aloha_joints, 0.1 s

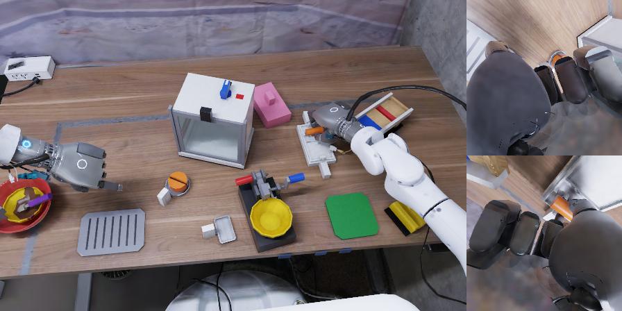R joints -46 -49 -26 -93 -49 -4 15, 634 -270 37, 31 1 -95, -95 -3 -31, 15, tips -29 -145 245, -28 -170 247, -8 -135 152, 11 -139 143, 32 -146 135. L joints 7 73 51 -93 115 -67 56, 461 314 126, 25 3 -97, 1 -100 -3, 57, tips -26 134 243, -25 200 243, 0 141 147, 18 145 139, 35 150 128. Camera 36 32 885, 53 -5 -84, -10 -100 0
[0.121, 1.281, 0.895, -1.617, 2.009, -1.166, 0.977, 0.60, -0.026, 0.134, 0.243, -0.025, 0.200, 0.243, 0.000, 0.141, 0.147, 0.018, 0.145, 0.139, 0.035, 0.150, 0.128, -0.802, -0.861, -0.452, -1.626, -0.860, -0.078, 0.267, 0.15, -0.029, -0.145, 0.245, -0.028, -0.170, 0.247, -0.008, -0.135, 0.152, 0.011, -0.139, 0.143, 0.032, -0.146, 0.135]

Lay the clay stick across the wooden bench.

[0.121, 1.280, 0.895, -1.617, 2.009, -1.165, 0.978, 0.63, -0.026, 0.134, 0.243, -0.025, 0.200, 0.243, 0.000, 0.141, 0.147, 0.018, 0.145, 0.139, 0.035, 0.150, 0.128, -0.806, -0.874, -0.439, -1.656, -0.850, -0.084, 0.291, 0.00, -0.029, -0.145, 0.245, -0.028, -0.170, 0.247, -0.009, -0.135, 0.152, 0.011, -0.139, 0.143, 0.032, -0.146, 0.135]
